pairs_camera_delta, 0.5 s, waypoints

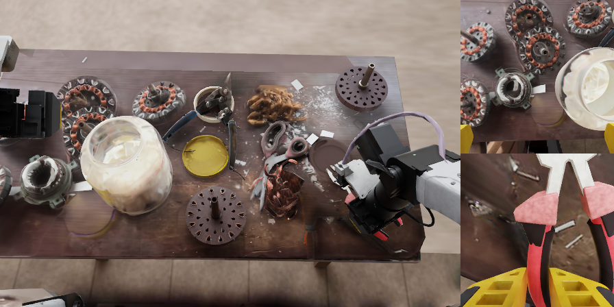R 266 127 793, -1 43 90, 85 -47 23, 14. L -315 -56 589, 0 -1 100, 100 3 0, 94. Camera 808, -1 -46 -89

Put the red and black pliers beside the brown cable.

R: position x=+2 y=+19 z=+16 rotation rx=-3.0 ry=+0.8 rz=-1.0 grip=-14 | L: position x=+0 y=+0 z=+0 rotation rx=+0.0 ry=+0.0 rz=+0.0
